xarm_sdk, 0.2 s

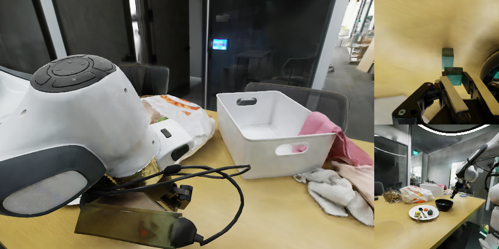R 376 -172 101, 37 -2 -93, -14 99 -8, 33. Camera 114 -328 457, 82 33 -47, 36 -93 -2
arm.set_servo_cartesian([376.1, -172.0, 100.6, -175.2, 21.6, -170.4])
arm.set_gripper_position(319)

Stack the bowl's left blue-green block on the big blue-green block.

arm.set_servo_cartesian([385.8, -181.0, 94.8, -174.2, 22.5, -169.0])
arm.set_gripper_position(0)
